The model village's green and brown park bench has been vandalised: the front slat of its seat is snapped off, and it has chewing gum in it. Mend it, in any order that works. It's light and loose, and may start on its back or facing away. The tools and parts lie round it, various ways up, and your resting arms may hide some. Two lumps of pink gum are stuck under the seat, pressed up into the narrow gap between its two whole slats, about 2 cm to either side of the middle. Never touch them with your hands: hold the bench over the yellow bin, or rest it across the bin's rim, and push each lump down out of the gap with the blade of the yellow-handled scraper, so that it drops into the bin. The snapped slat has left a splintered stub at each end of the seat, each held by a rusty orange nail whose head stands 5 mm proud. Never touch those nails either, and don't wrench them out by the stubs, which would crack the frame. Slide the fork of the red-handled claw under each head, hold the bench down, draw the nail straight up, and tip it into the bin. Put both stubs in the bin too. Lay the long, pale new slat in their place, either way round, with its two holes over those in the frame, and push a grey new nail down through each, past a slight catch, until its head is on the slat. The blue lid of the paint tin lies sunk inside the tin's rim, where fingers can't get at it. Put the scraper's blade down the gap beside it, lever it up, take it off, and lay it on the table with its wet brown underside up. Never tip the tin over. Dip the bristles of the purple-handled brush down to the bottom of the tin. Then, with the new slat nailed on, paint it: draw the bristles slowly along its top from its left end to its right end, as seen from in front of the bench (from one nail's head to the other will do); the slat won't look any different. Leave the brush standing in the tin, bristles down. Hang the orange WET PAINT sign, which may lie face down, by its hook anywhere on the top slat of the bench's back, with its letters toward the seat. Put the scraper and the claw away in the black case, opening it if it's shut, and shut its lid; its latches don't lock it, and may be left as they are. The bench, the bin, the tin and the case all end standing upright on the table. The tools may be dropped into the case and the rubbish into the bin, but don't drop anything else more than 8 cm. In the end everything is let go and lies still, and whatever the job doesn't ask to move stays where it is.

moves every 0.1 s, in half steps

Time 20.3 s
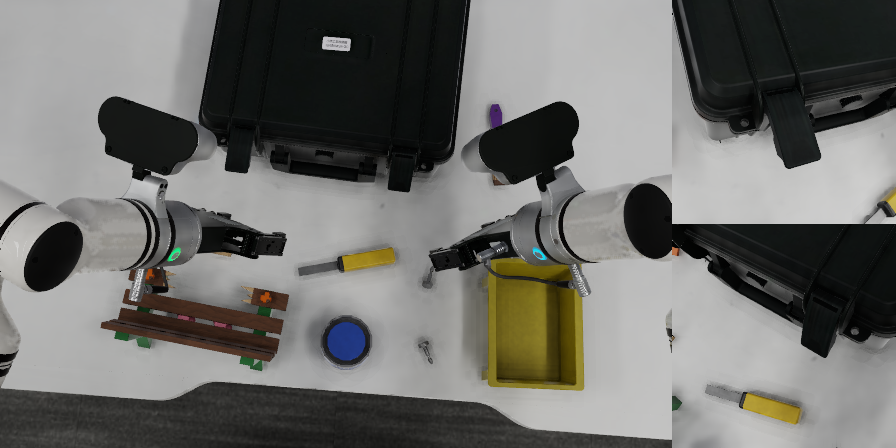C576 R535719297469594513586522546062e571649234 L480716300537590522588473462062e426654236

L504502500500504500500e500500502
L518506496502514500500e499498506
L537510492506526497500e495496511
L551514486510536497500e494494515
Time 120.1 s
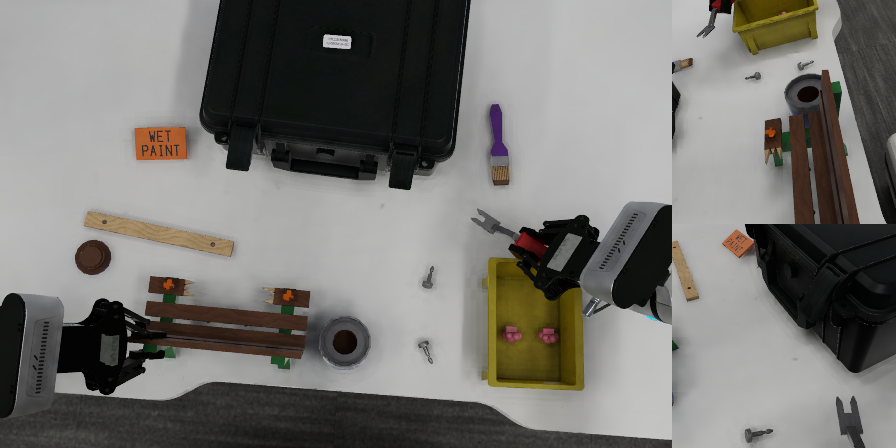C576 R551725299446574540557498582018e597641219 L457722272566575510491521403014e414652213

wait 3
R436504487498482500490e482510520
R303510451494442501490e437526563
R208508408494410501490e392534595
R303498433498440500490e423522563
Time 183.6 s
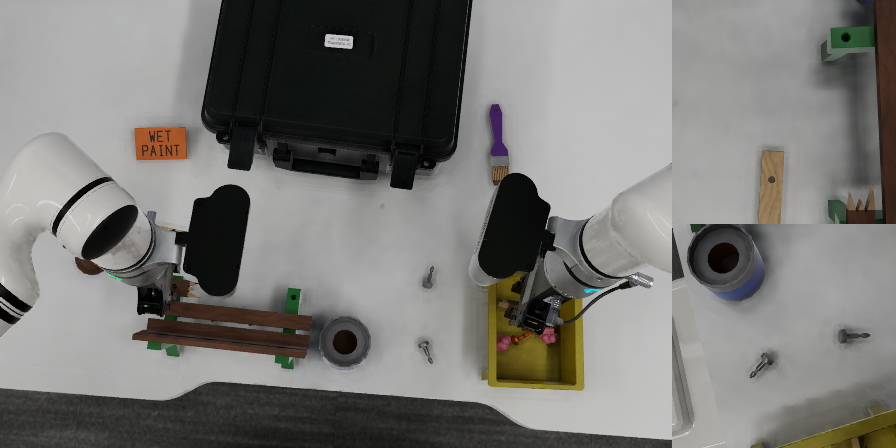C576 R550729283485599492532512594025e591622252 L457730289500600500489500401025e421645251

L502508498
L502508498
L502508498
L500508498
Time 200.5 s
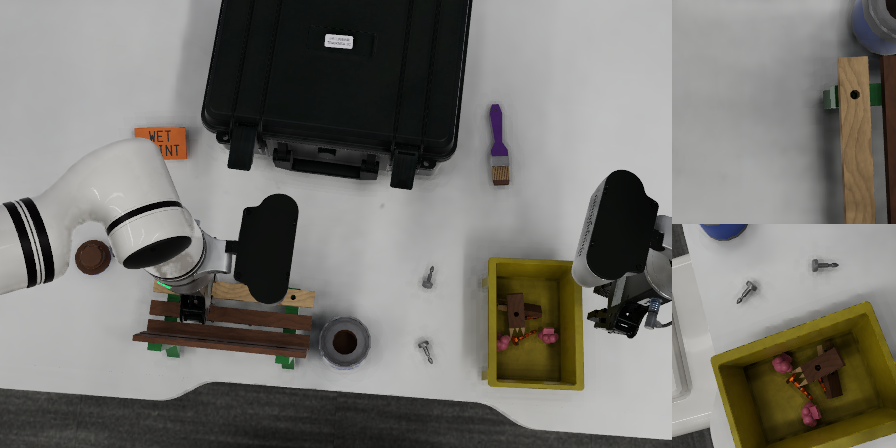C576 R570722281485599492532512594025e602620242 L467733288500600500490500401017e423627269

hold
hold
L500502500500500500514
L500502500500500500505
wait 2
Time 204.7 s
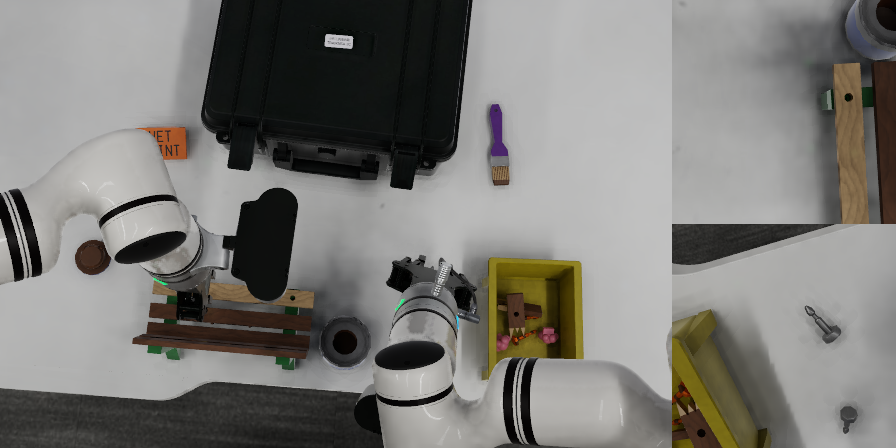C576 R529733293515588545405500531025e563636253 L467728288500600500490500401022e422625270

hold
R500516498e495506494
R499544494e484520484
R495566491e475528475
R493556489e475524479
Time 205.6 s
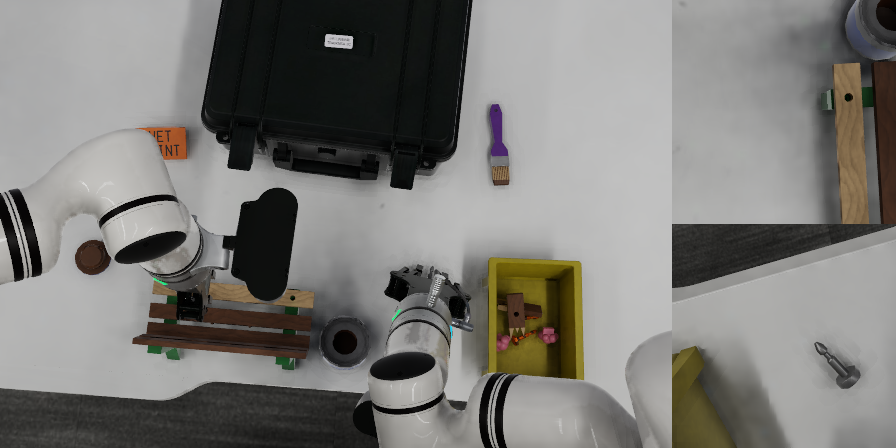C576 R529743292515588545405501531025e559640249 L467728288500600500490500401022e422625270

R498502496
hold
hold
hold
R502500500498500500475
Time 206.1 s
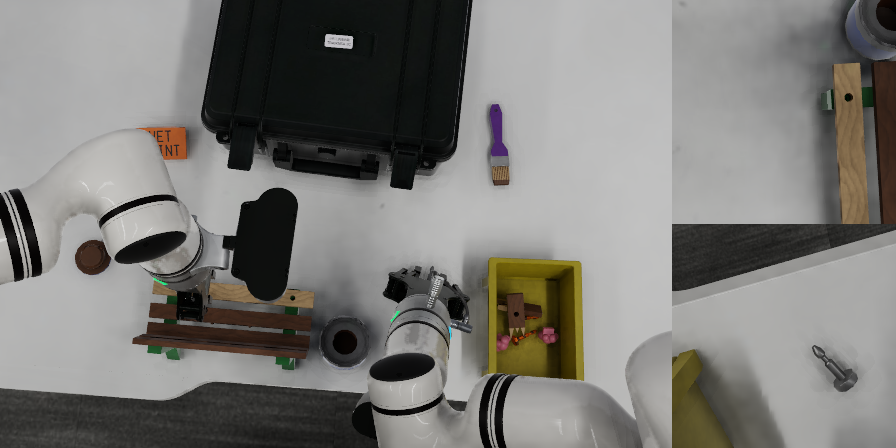C576 R528743292515588545405500531019e559640249 L467728288500600500490500401022e422625270

R500500500498500500475
R500498502500502500487
R500500500500500500490
R498500500500500500490
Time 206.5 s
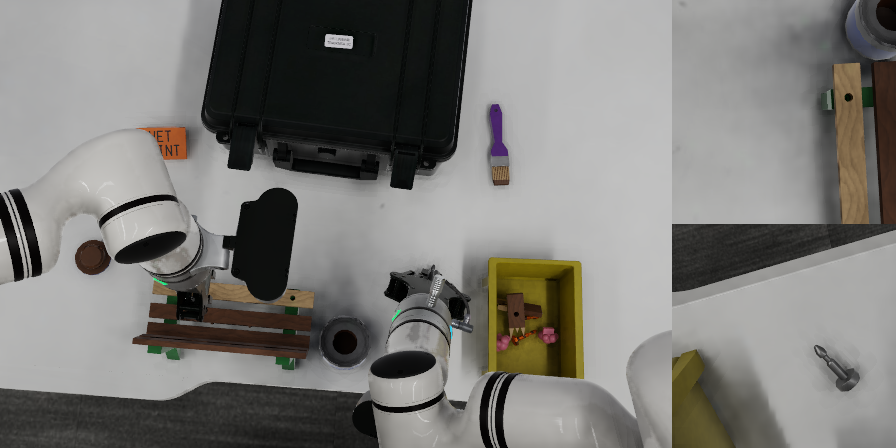C576 R529743292515588544405501531011e559639250 L467728288500600500490500401022e422625270

R498500498500500500490
R497478506500502500490e501490510
R490430521500508500490e503470530
R484390534500510500490e505452544
R485400530e502456538
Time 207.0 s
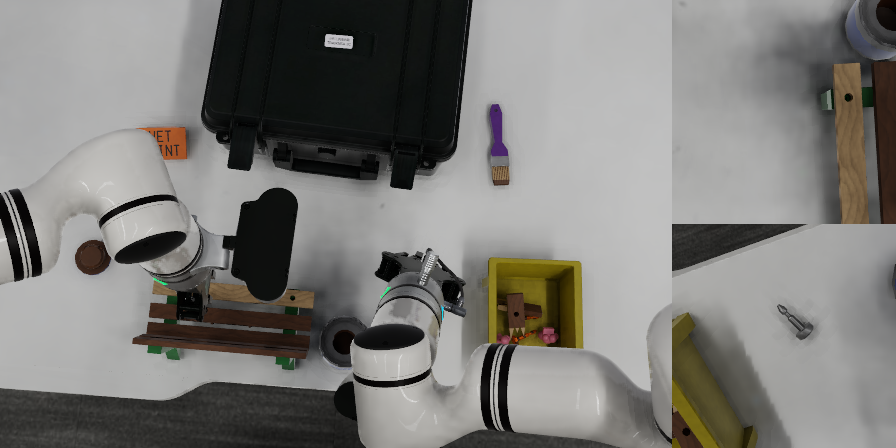C576 R526732294517589543407500536011e559635254 L467728288500600500490500401022e422625270

R496450517e502476518
R505488506
R504500502
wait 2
R519508510498502498490e508498501
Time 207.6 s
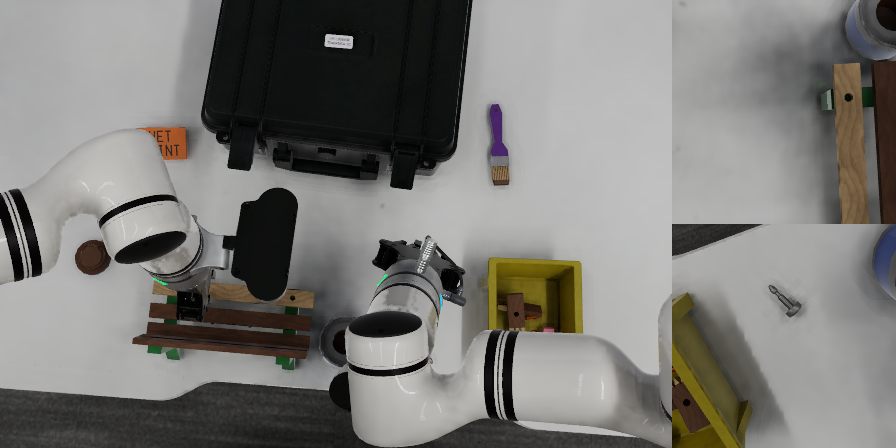C576 R525726297517589543407501536011e561632256 L467728288500600500490500401022e422625270

R566530531494510501490e534498498
R629550554494522501490e565498491
R688558566496530500490e585498483
R712552559500530500490e590496476
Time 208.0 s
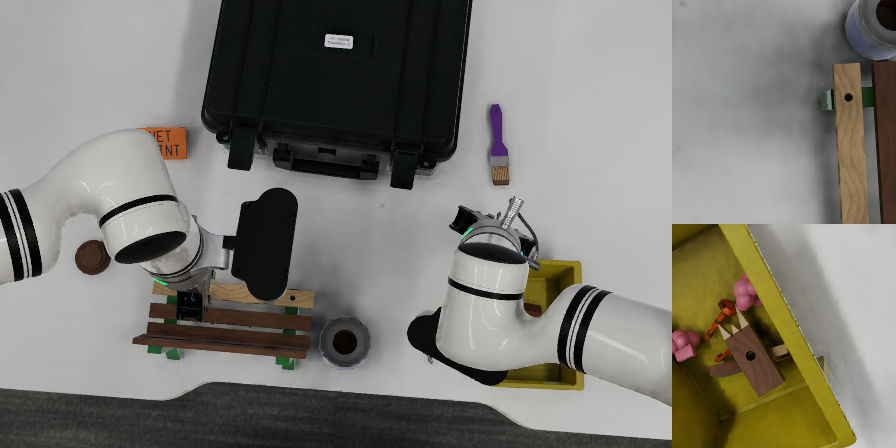C576 R552735307521590537412501547011e572632254 L467728288500600500490500401022e422625270

R702536544504526500490e580494475
R639518523504518500490e552496480
R563506507502508500490e521498492
R510502501
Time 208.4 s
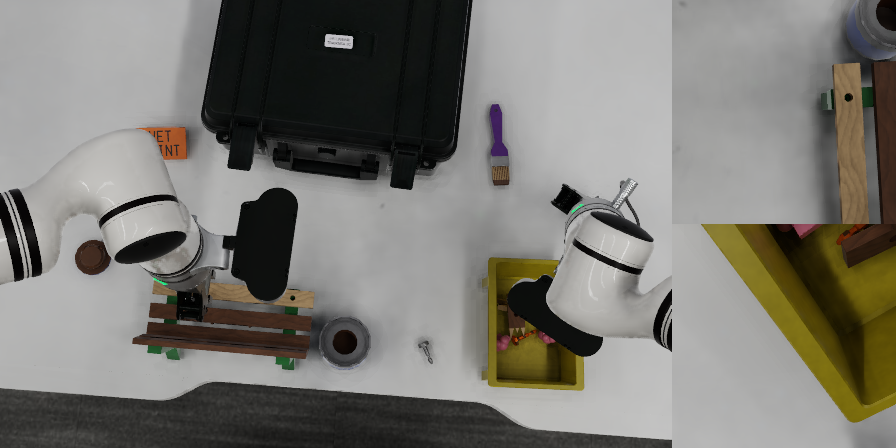C576 R575739312526590536417501556011e582631251 L467728288500600500490500401022e422625270

hold
hold
hold
R500510500e490506501
R500528500e478516498
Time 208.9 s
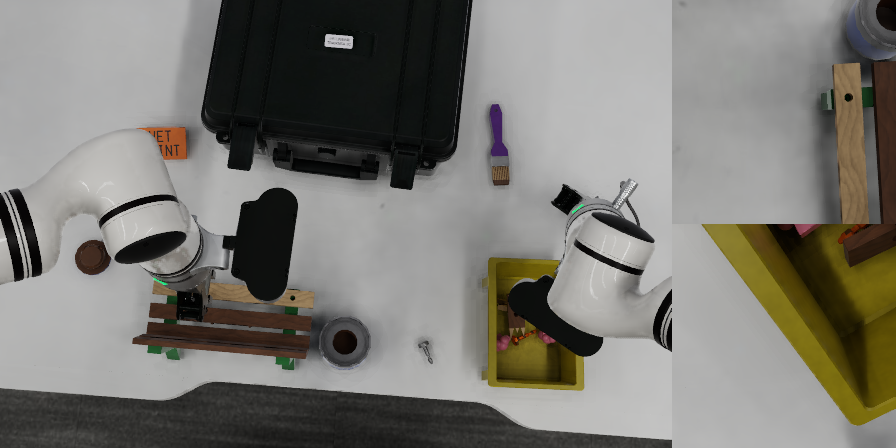C576 R575739312525590537417500556011e581631251 L467728288500600500490500401022e422625270

R498532498e473520497
R492520497e484512498
R496508496
R498502498
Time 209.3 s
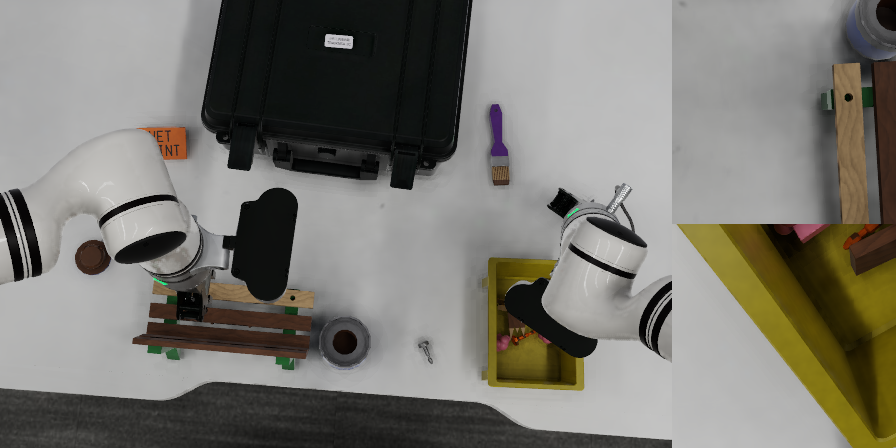C576 R575743312525590537417500556011e578633251 L467728288500600500490500401022e422625270

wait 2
R498502498498500500518
R498502498498500500518
R498498502500500500515
hold
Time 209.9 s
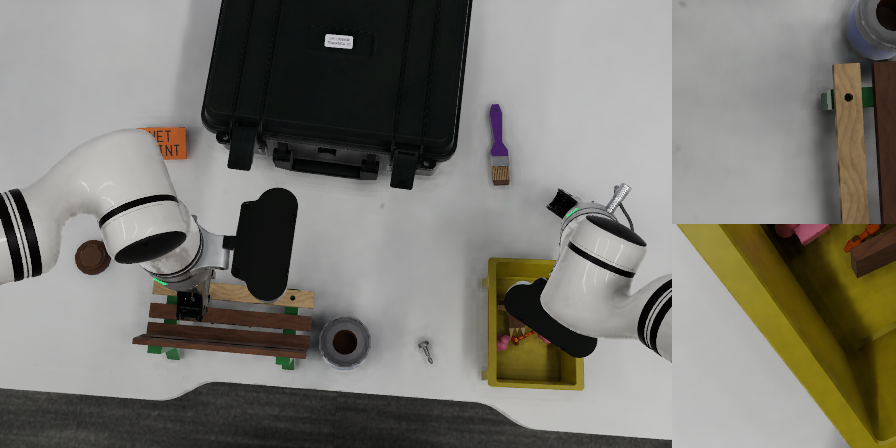C576 R575743312525590536417501556027e578633251 L467728288500600500490500401022e422625270

R498488500
R500478500
R504472504e520492496
R508470503e520492496
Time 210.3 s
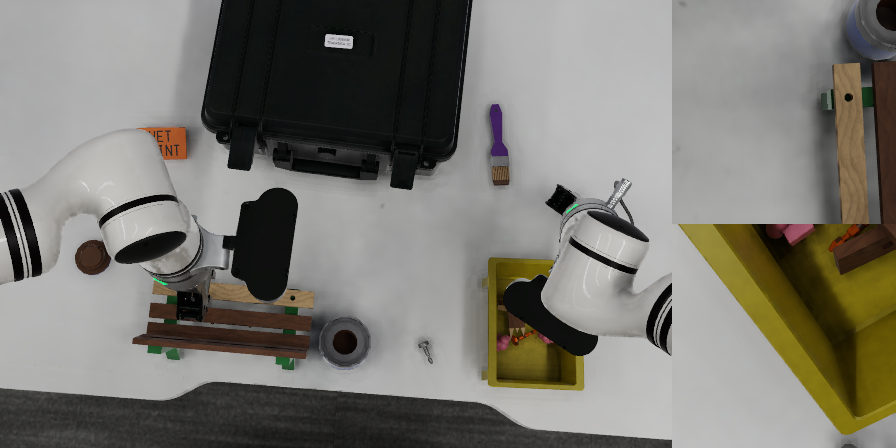C576 R574739312525590536417500556028e581632251 L467728288500600500490500401022e422625270

R508484499
R508494499
R506500499
R504500500
R504500500
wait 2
R502500500500500500494
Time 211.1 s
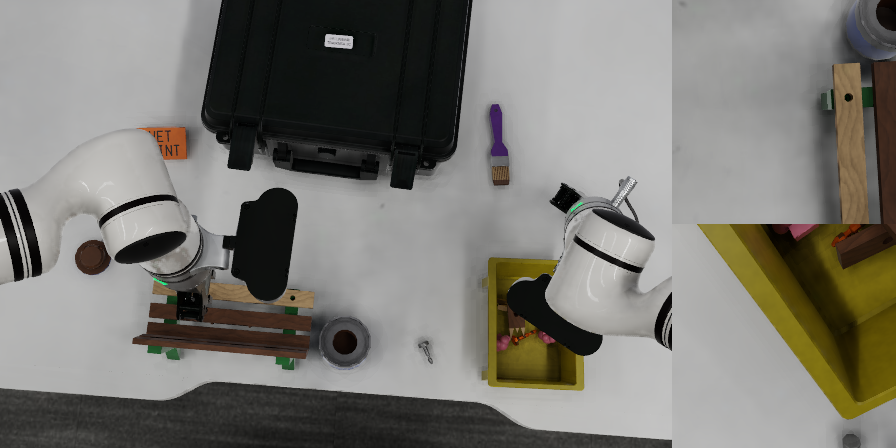C576 R575738312525590536417501556027e582631251 L467728288500600500490500401022e422625270

R502500500500500500493
R502500500500500500495
hold
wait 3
R500512500502500500500e492508497
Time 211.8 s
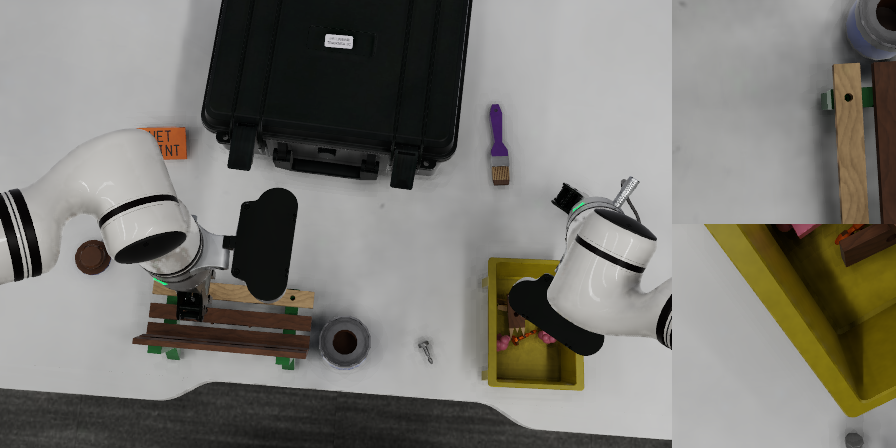C576 R575738312525590536417500556022e582632250 L467728288500600500490500401022e422625270

R502534500506502497500e479526488
R502542496506502497500e472530487
R493526491e485518492
R494508497
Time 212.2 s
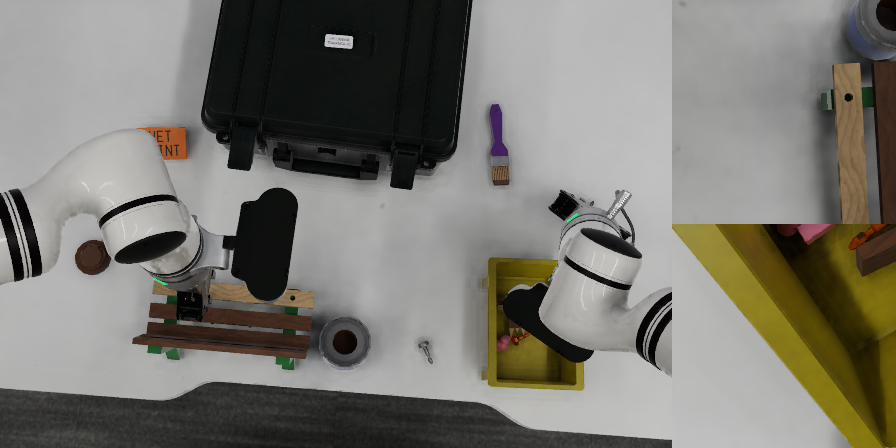C576 R576743312527588539418500557022e579635249 L467728288500600500490500401022e422625270

hold
hold
hold
hold
R498500498500500500479
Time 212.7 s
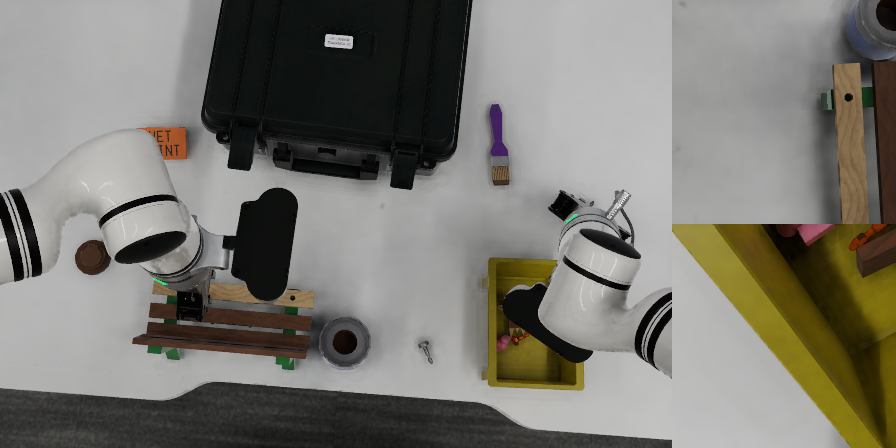C576 R576744312527588539418500557021e579635249 L467728288500600500490500401022e422625270

R498500498500500500479
R500500500500500500490
R502500500500500500490
R502500500500500500490
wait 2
L496500502498494500500e498500498
L486496504492480501500e494502497
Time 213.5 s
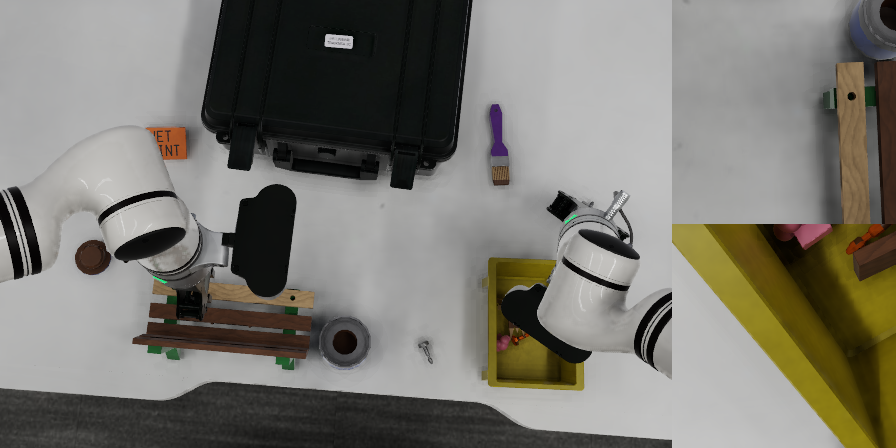C576 R575744311527588539418500557011e579635249 L466728288499600498493498400022e421625270

L474490501482460500500e491504495
L471482491473444497500e487504493
L480472482465432492500e485504492
L497460474458428485500e487506489
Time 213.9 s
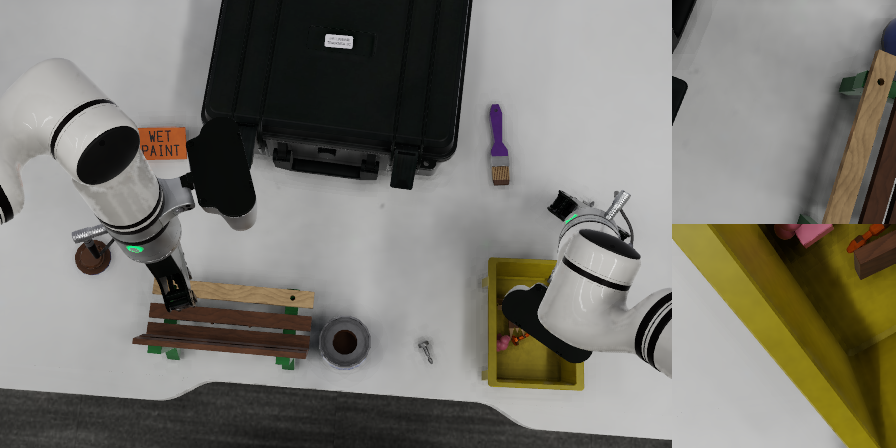C576 R575744312527588539418500557011e579635249 L462724287506598482527481406022e420625269

L519446472453426477500e487508489
L537434474453430471500e489506491
L547426485456438465500e489506491
L546424497464448464500e489506491
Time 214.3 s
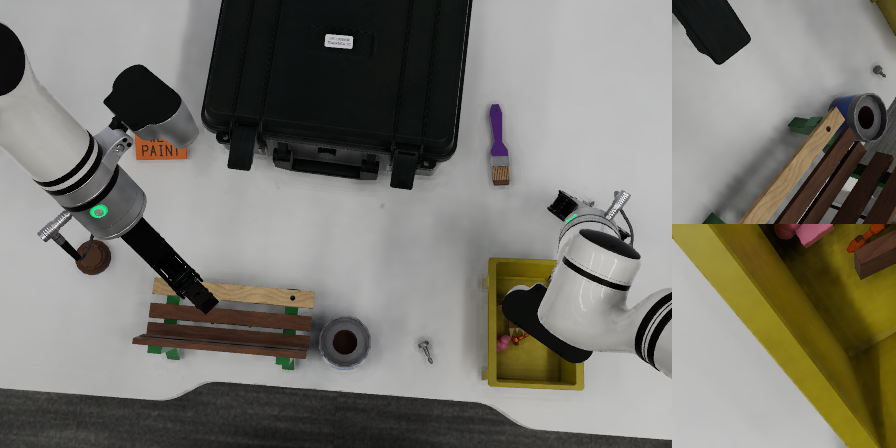C576 R575744312527588539418500557011e579635249 L470709282543582461559442444022e417627267

L537436506473462471500e491504493
L523458506484478482500e498502498
L510482503493490493500e498502498
L504496498
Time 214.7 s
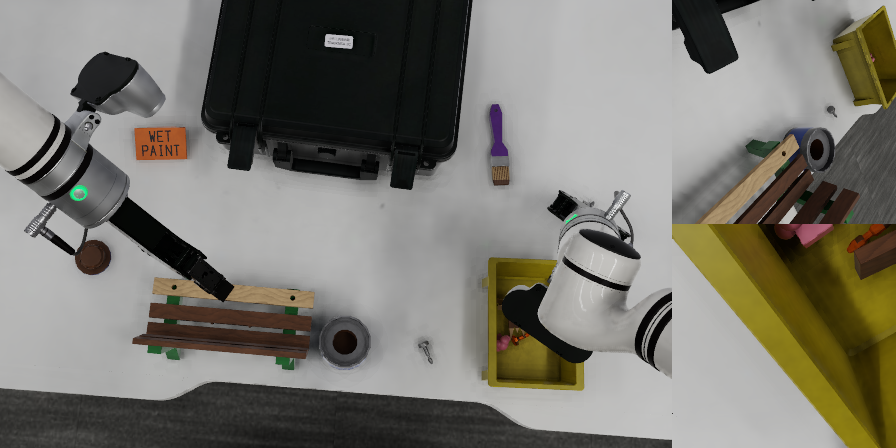C576 R575744312527588539418500557011e579635249 L474702283557572461559431459022e416627266

hold
hold
hold
hold
R500494502e500496502
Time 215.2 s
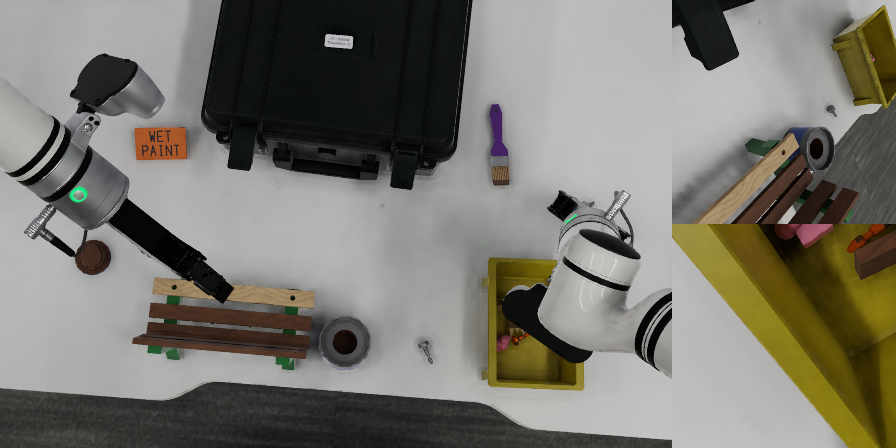C576 R575744311526588539418500557011e579635249 L474702283557572461560431459022e416627266

R502480504498508502490e507486509
R503460510497516506490e512470519
R496438515493520511490e519456528
R487420511491522513490e522442532
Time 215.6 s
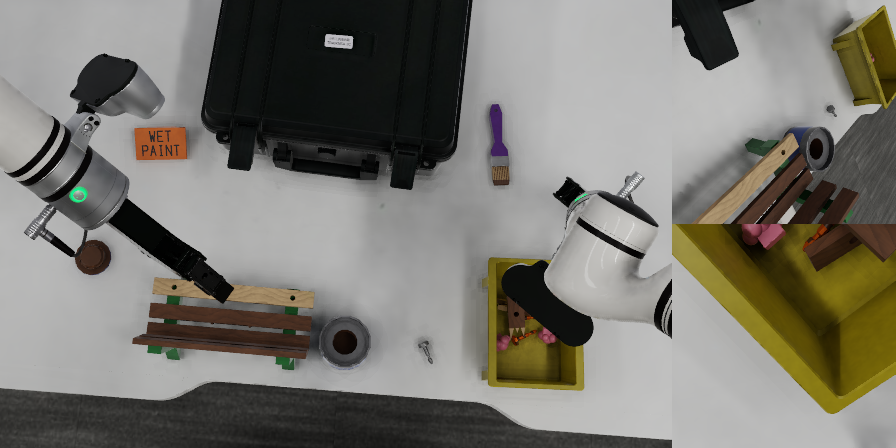C576 R574735312525592532425498566011e582629253 L474702283557572461559431460022e416627266

R474408505490520515490e524434534
R461400496486516518490e523428530
R453394489484510518490e519426526
R448398482486506516490e517430522
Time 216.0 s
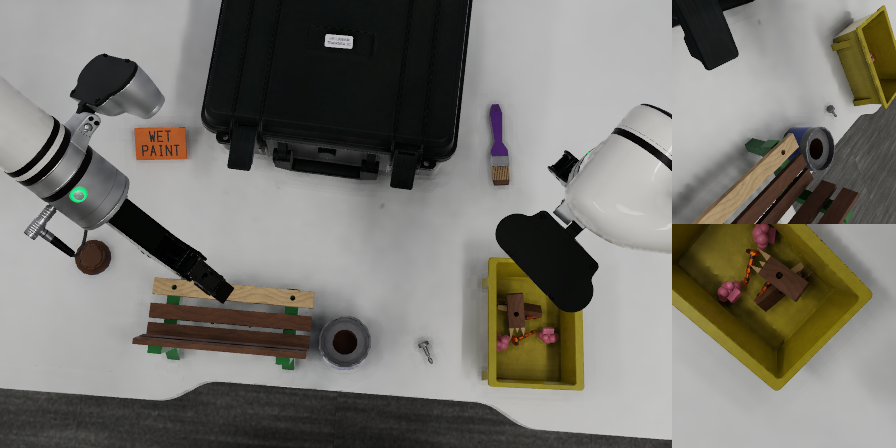C576 R565716309515597519432496573011e586615258 L474702283557572461559431460022e416627266

R451408477487502513490e514438515
R461428478489498511490e509452509
R478454486495498507490e507468505
R493480495e502486502
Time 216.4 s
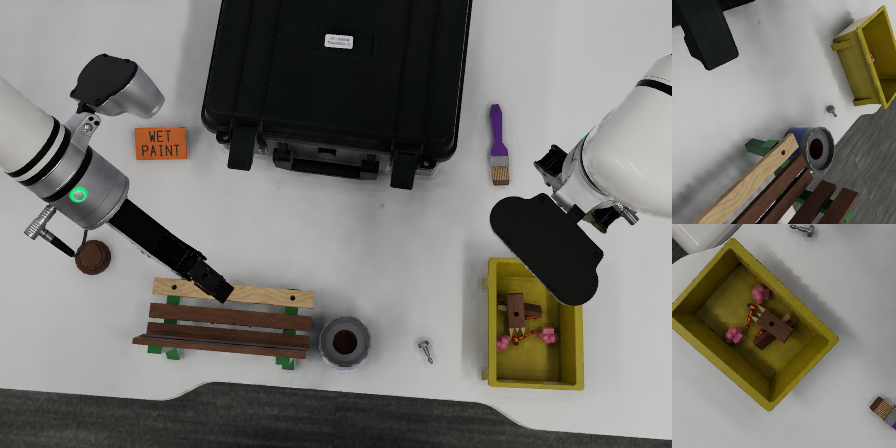C576 R558704305509599513432496573011e588607260 L474702283557572461559431460022e416627266

R500494500
hold
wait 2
R477514489495504509490e494512501
R416554455481512530490e489546493
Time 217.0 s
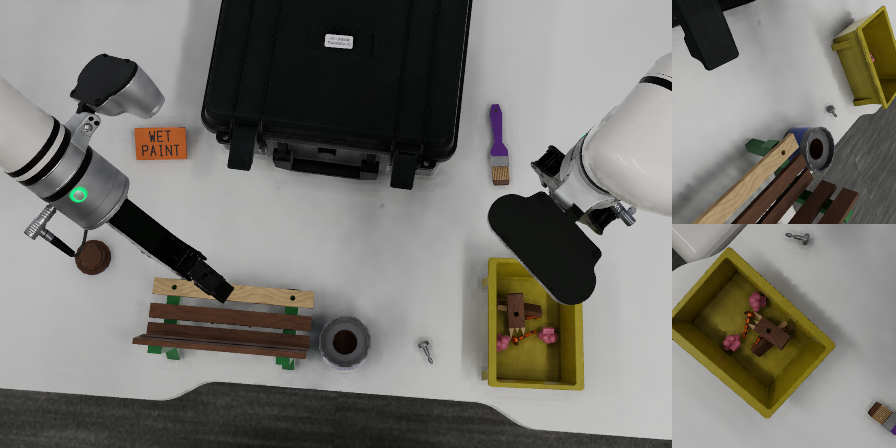C576 R557704305507599512433496574011e588607260 L474702283557572461559431460022e416627266

R339594411468524560490e481590478
R278602390461540583490e473620459
R255580400458556591490e461632440
R269550435460568589490e450628427
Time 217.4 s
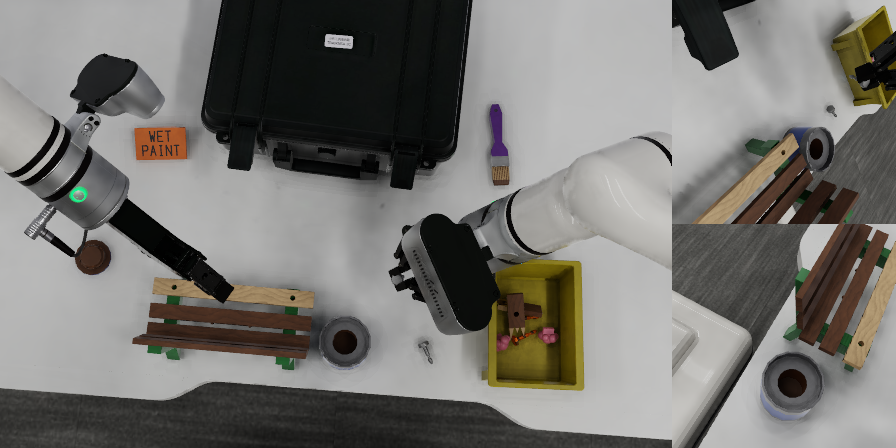C576 R512722287449586494467487593011e582630251 L474702283557572461559431460022e416627266

R311532467464572574490e445608424
R370522488470566554490e450580433
R425514496479544532490e465548456
R470508497489518513490e484520480
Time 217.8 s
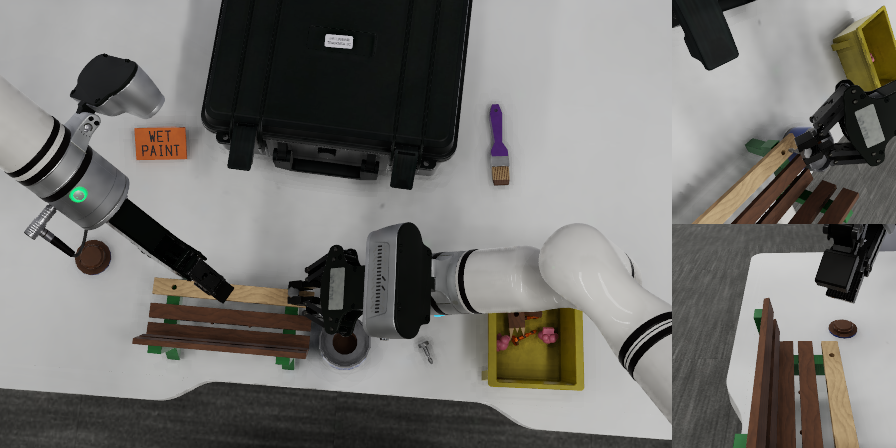C576 R490726285424564506507499600011e574645240 L474702283557572461559431460022e416627266

R492502499496504504490
R496500498
R496500498
R496500498
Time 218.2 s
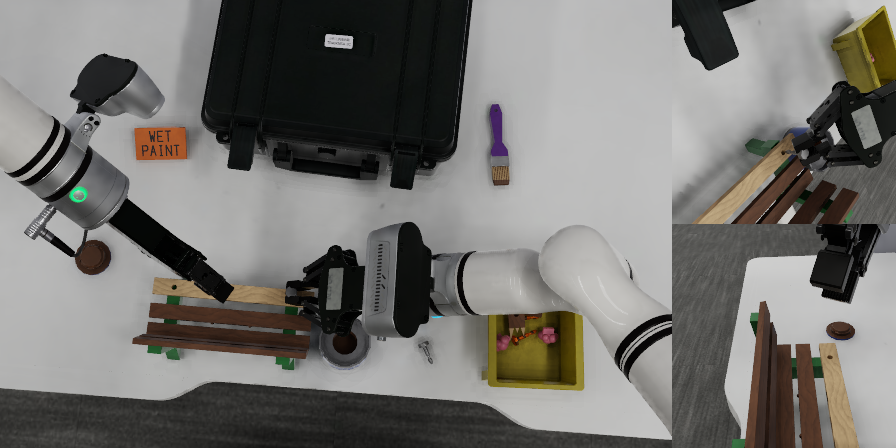C576 R490726285423564506507500600011e573645240 L474702283557572461559431460022e416627266

hold
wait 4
R502500500e502500498
R504504502500500504490e494502499
R506508501501500508490e486504500
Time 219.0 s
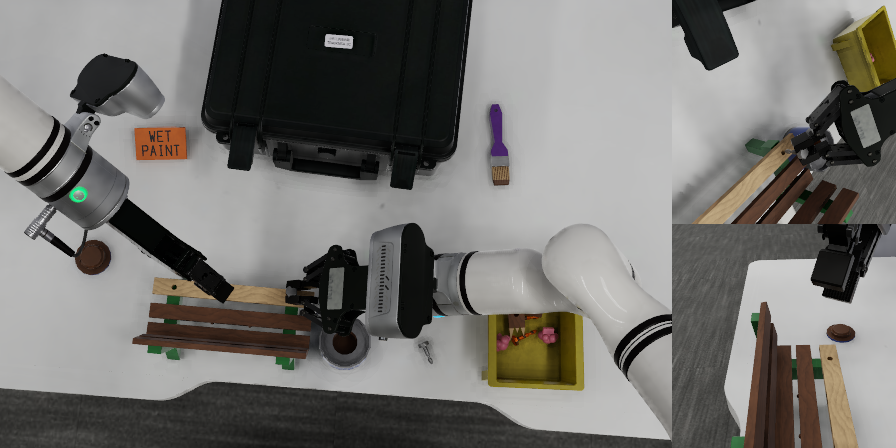C576 R490726285422563506507499600011e572645240 L474702283557572461559431460022e416627266

R502506500499502510490e480504500
R496500498501502512490e480504500
R496500496501500508490e486504500
Re492500501
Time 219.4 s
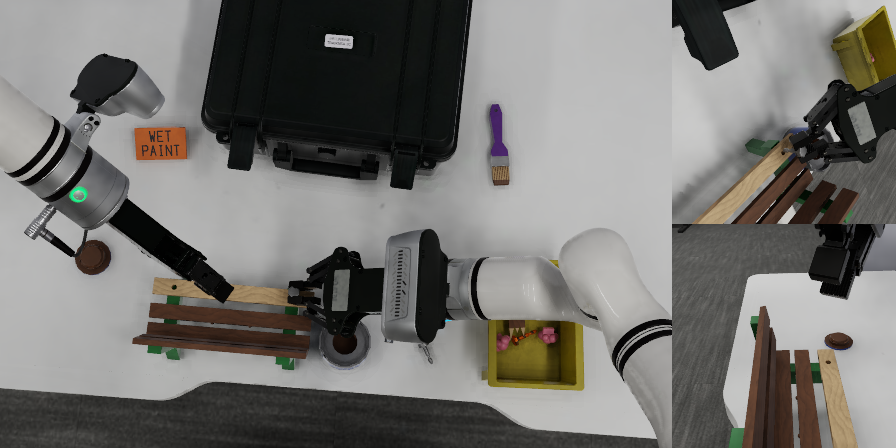C576 R490727285418557507508499600011e569646240 L474702283557572461559431460022e416627266

hold
hold
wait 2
R500502500
R500504500
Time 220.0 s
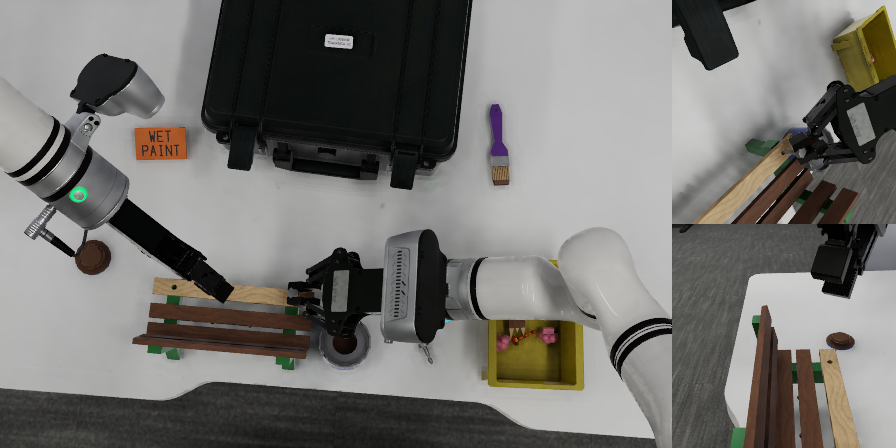C576 R490727285418557507507499600011e568646240 L474702283557572461559431460022e416627266

R500504500498502502490
R500504500
R498506500
hold
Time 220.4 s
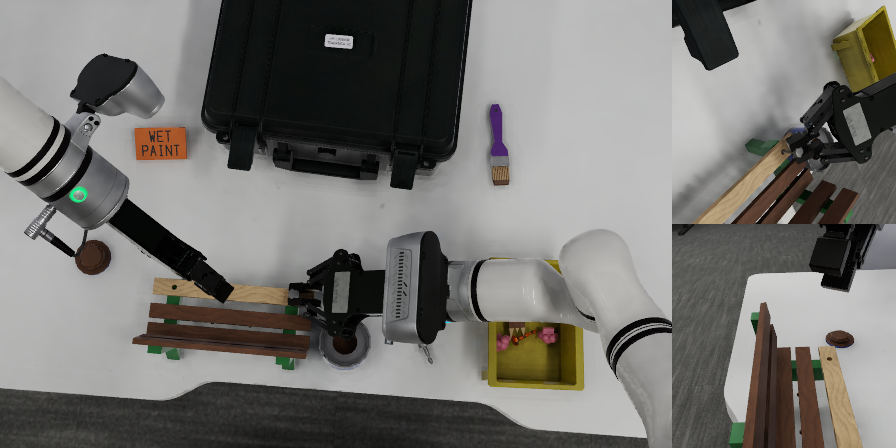C576 R490728285418557507508500600011e566646241 L474702283557572461559431460022e416627266

R498502500
R500502502
R500504502
R498504500
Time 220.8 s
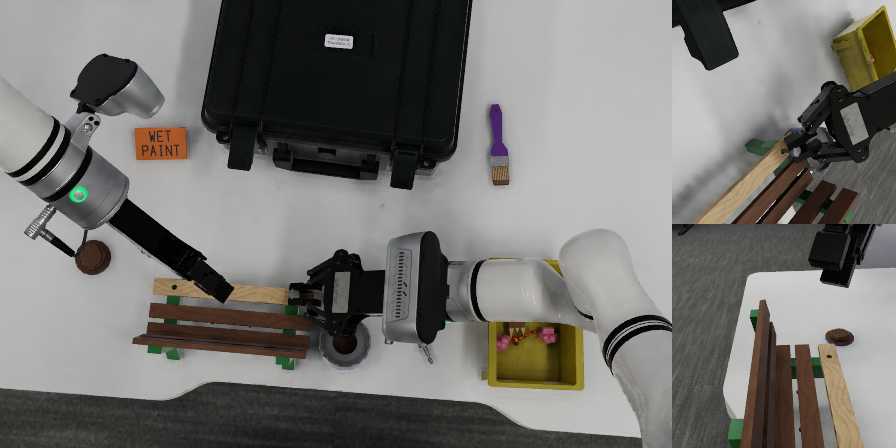C576 R490729285418557507508500600011e565646242 L474702283557572461559431460022e416627266

R498504500
Re487494511
hold
hold
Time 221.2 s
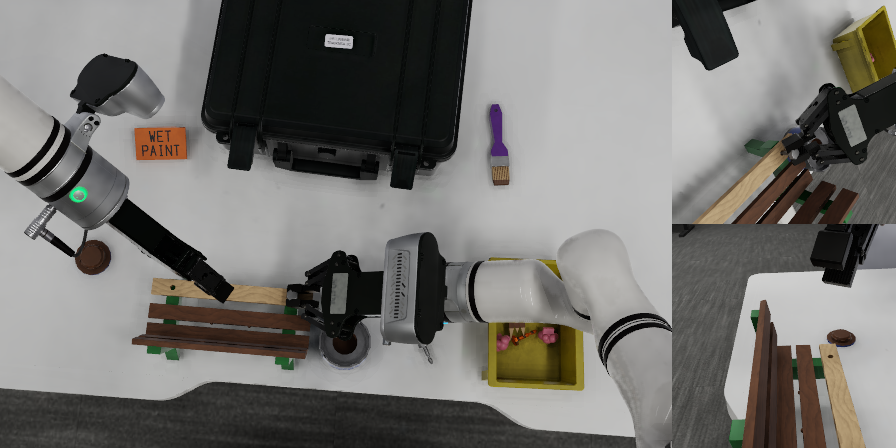C576 R490729285418556507508500600011e564645243 L474702283557572461559431460022e416627266

hold
hold
R502500502502500500514
R500500502500500500511
R502500500500500500509e493496507
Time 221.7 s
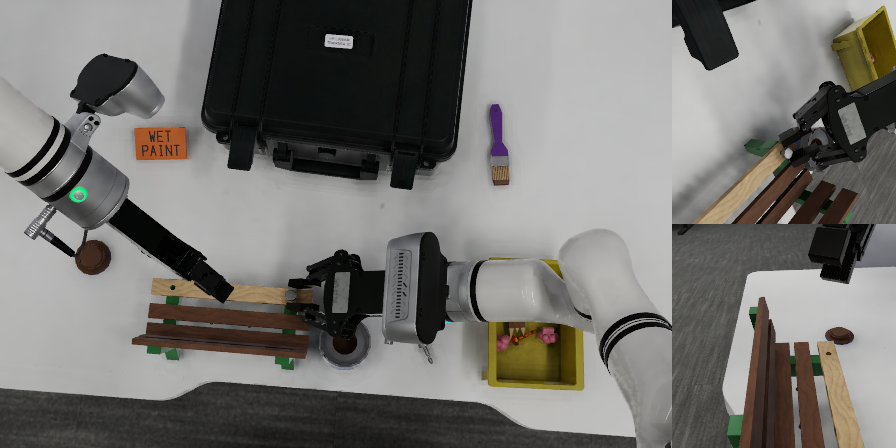C576 R490730285418557507508499600020e564645243 L474702283557572461559431460022e416627266

hold
R500490500e519504492
R502480502e536504484
R504474500
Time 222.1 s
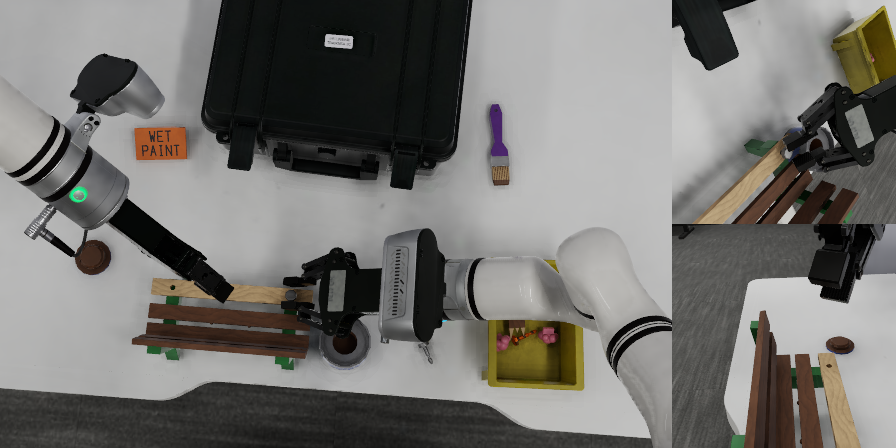C576 R489727285417556507508500600021e567646241 L474702283557572461559431460022e416627266

R506476499
R506488499
R504498500
hold
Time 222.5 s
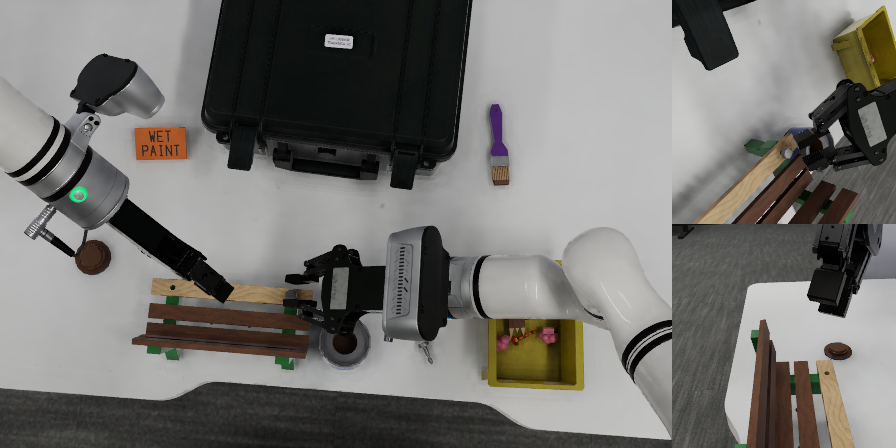C576 R490724285417556507508499600021e572646239 L474702283557572461559431460022e415627266

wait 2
L456488505e486486502
L379460512e460460502
L360448512e454452501
L426468504e474472501
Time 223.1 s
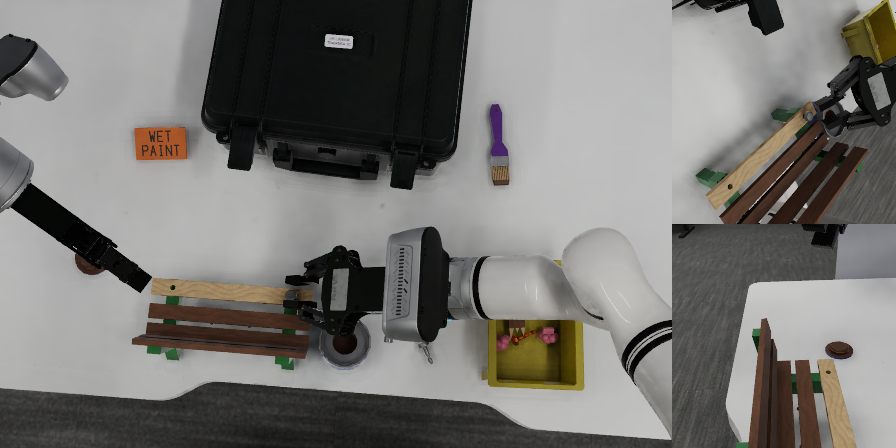C576 R490724285418556507508499600021e572646239 L456696284557572461560431459022e410621267

L486490500
hold
hold
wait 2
R500500502499504488500
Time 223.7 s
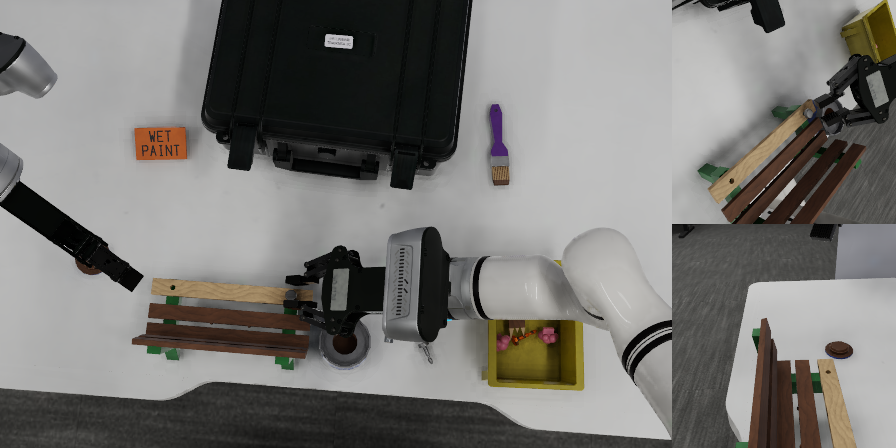C576 R490724285419558507509500600021e573645240 L454695284557572461560431460022e409621267

R498502504497508476500
R497498508501508472500
R501500510500508468500
R497496512502506466500
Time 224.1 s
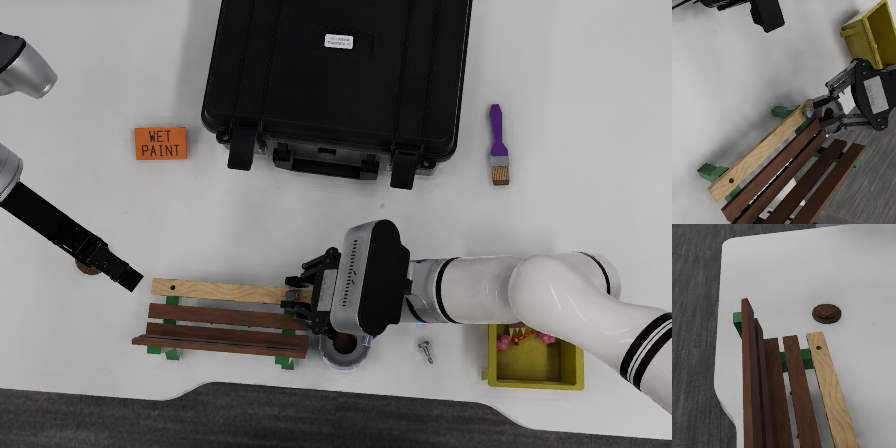C576 R490726285434574510519504598021e578640244 L454695284557572461559431460022e409621267

R498492514504504467500
R496490515508500479500
R495494511506498481500
R496500504500504478500
